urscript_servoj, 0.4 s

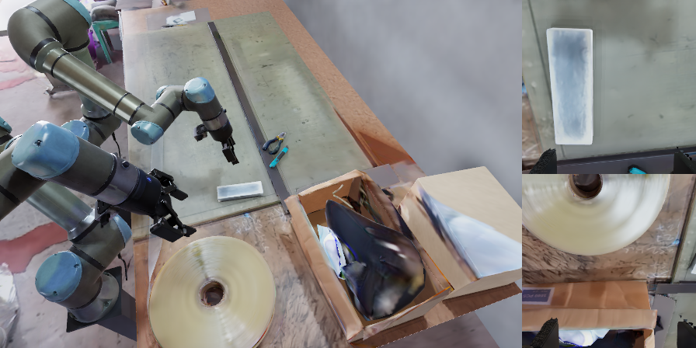R joints 45 -128 111 -96 -70 -41, 375 -324 431, 50 -1 -87, -1 100 -1, 88. L joints 50 -81 108 -131 -82 -30, 553 33 182, 27 -4 -96, 13 99 0, 88. Camera 429 -675 998, 18 58 -80, 95 -30 0
servoj([0.7895, -2.2336, 1.9353, -1.6766, -1.2201, -0.7076]) # right
rq_move(0) # right
servoj([0.8779, -1.4145, 1.8821, -2.2936, -1.4352, -0.5280]) # left
rq_move(0) # left

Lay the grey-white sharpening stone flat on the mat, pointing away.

servoj([0.8117, -1.2651, 1.8651, -2.3883, -1.4422, -0.5801]) # left
